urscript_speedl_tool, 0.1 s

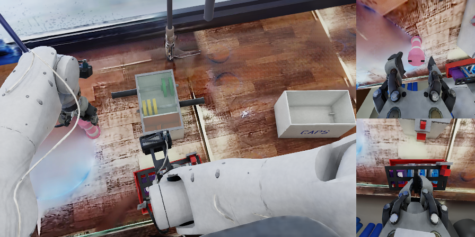R -19 779 164, -11 92 37, 96 0 29, 8. L -260 788 323, -1 100 0, 99 1 -13, 60. Camera 898, 0 92 38, 100 0 0

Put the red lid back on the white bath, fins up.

speedl(in_tool([0.001, -0.010, -0.007, 0.00, 0.00, 0.00]), a=5) # right
rq_move(255) # right
speedl(in_tool([0.005, -0.004, -0.037, 0.01, 0.03, 0.01]), a=5) # left
rq_move(128) # left
